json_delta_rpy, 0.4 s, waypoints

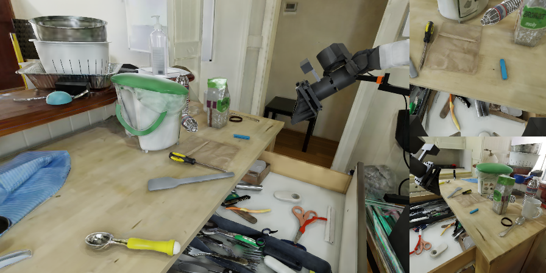R 370 -221 138, 75 -5 -66, -7 -100 0, 40. Camera 473 536 412, 22 -87 -44, -96 -27 4

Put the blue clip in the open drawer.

{"arm": {"position": {"x": 45.1, "y": -80.5, "z": -48.6}, "rotation": {"roll": -0.6, "pitch": -0.8, "yaw": 2.0}, "grip": 0.43}}
